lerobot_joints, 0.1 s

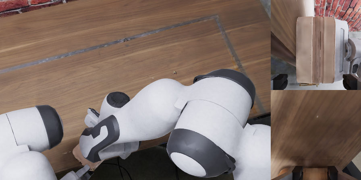R joints 26 28 17 -137 39 164 107, 348 82 25, -15 26 -95, -86 -51 0, 33. L joints -4 53 22 -154 -100 67 154, 269 163 24, 47 -88 0, 0 1 100, 78. Camera 56 56 1127, 38 -11 -92, -29 -96 0
{"right_j1.pos": 25.8, "right_j2.pos": 28.5, "right_j3.pos": 16.6, "right_j4.pos": -137.2, "right_j5.pos": 39.3, "right_j6.pos": 164.4, "right_j7.pos": 107.0, "right_grip.pos": 43, "left_j1.pos": -4.5, "left_j2.pos": 52.7, "left_j3.pos": 22.5, "left_j4.pos": -154.0, "left_j5.pos": -100.4, "left_j6.pos": 66.8, "left_j7.pos": 154.2, "left_grip.pos": 100}

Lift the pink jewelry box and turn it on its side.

{"right_j1.pos": 28.7, "right_j2.pos": 29.5, "right_j3.pos": 17.0, "right_j4.pos": -135.8, "right_j5.pos": 39.3, "right_j6.pos": 165.1, "right_j7.pos": 110.2, "right_grip.pos": 44, "left_j1.pos": -4.3, "left_j2.pos": 52.5, "left_j3.pos": 23.7, "left_j4.pos": -152.8, "left_j5.pos": -99.6, "left_j6.pos": 66.6, "left_j7.pos": 152.9, "left_grip.pos": 100}
